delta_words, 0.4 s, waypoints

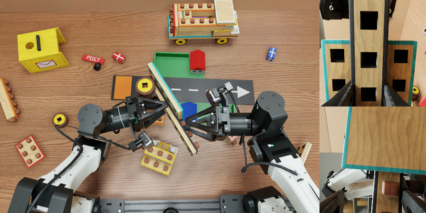R 78 638 184, -100 6 2, 6 100 2, 61. L 13 661 236, 97 -6 23, 7 100 -5, 31. Camera 908, 1 94 34, 100 -1 0

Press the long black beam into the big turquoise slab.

R left 16 down 17 tipnear 4 cw 1 tipright 1 open 1 L right 0 close 14
